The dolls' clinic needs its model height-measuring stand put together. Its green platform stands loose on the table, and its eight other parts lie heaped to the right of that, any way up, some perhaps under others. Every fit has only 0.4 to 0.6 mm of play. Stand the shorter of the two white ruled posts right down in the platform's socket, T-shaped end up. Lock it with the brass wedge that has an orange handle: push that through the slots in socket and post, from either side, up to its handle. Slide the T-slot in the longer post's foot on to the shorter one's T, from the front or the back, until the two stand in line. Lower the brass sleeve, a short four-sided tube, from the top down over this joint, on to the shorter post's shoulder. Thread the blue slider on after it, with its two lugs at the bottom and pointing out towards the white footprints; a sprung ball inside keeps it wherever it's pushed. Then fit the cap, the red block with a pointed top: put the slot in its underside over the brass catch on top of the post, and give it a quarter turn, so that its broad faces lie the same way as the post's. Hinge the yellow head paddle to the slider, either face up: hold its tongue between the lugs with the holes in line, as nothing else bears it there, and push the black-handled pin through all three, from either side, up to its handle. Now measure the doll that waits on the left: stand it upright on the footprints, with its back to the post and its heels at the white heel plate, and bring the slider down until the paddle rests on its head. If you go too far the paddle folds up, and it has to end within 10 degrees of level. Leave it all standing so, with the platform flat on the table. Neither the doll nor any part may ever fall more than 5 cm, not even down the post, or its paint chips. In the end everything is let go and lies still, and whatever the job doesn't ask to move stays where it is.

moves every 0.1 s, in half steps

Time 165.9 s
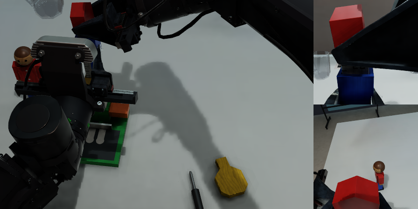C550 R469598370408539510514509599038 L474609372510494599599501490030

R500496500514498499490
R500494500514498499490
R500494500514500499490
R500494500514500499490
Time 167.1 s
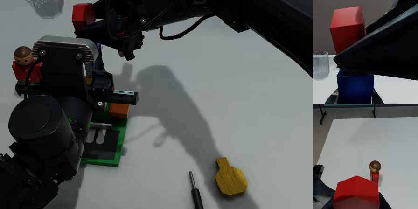C550 R470598370409539513514499599038 L474609372511494599599501489030

R502494496502498504490
R500494498502498506490
R500496498501498508490
R502496500501500508490
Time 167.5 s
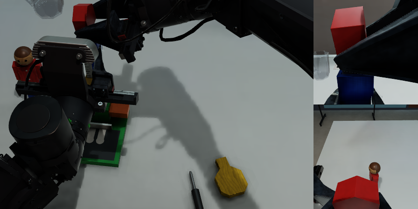C550 R470598370408536513513497599038 L474609371511494599599501489030

R502496500499498508490
R500498500499496508490
R500498500501496508490
R498498500501494510490
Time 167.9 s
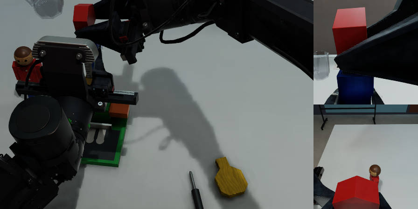C550 R470598370406533512512498599038 L474609371511494599599501489030

R500498502501498508490
R500498502501502508490
R500500504500506506490
R500500504498510506490
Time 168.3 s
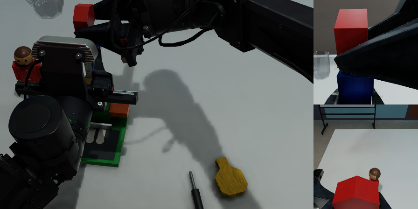C550 R470598370405528514513497599038 L474609372510494599599501490030

R500502504498504504490
R500502504498498502490
hold
hold
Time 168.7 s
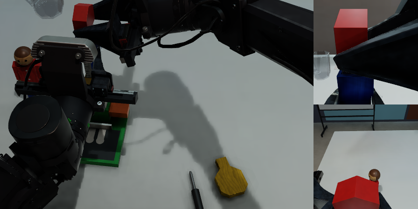C550 R470598370405527514514498599038 L474609372510494599599501490030

hold
hold
hold
hold
